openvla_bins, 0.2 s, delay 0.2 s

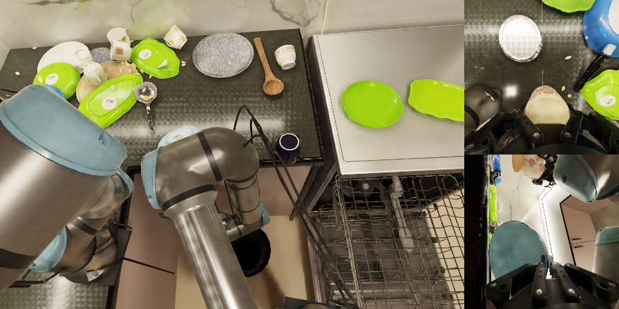R -122 19 781, -31 -94 -15, 11 12 -99, 10. L -476 -19 786, 34 44 83, 0 -88 47, 79. Camera 794, -7 -45 -89

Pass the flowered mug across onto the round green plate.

131 105 134 129 172 120 2 142 113 116 113 174 143 113
